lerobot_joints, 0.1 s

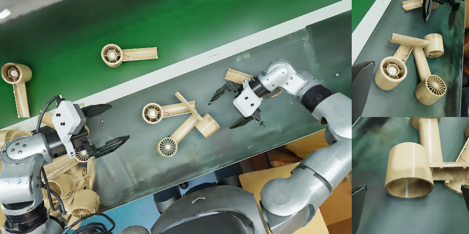R joints -58 -75 76 14 50 -42 75, 185 -132 74, -31 79 -53, 93 38 3, 80. L joints -60 81 -18 -6 -68 62 -68, 249 113 208, 3 -88 -48, -88 -25 40, 80. Camera 222 -10 699, -1 0 -100, -33 -94 0
{"right_j1.pos": -57.5, "right_j2.pos": -75.2, "right_j3.pos": 76.2, "right_j4.pos": 14.2, "right_j5.pos": 49.6, "right_j6.pos": -41.9, "right_j7.pos": 74.7, "right_grip.pos": 97, "left_j1.pos": -59.7, "left_j2.pos": 80.7, "left_j3.pos": -18.3, "left_j4.pos": -6.3, "left_j5.pos": -68.0, "left_j6.pos": 62.1, "left_j7.pos": -68.3, "left_grip.pos": 97}

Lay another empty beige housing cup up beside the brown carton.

{"right_j1.pos": -54.5, "right_j2.pos": -70.5, "right_j3.pos": 77.4, "right_j4.pos": 15.2, "right_j5.pos": 43.1, "right_j6.pos": -43.1, "right_j7.pos": 67.7, "right_grip.pos": 98, "left_j1.pos": -59.3, "left_j2.pos": 81.0, "left_j3.pos": -17.9, "left_j4.pos": -6.4, "left_j5.pos": -68.6, "left_j6.pos": 62.3, "left_j7.pos": -67.7, "left_grip.pos": 98}
